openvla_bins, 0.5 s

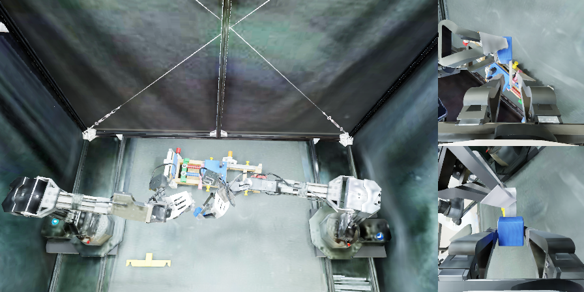R -64 235 1048, -79 51 35, 18 -36 92, 33. L -104 210 1039, 44 6 89, -79 49 36, 17. Camera 1236, 3 -44 -90

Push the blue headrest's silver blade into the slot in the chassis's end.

128 129 128 128 127 128 84 114 126 101 128 127 128 73
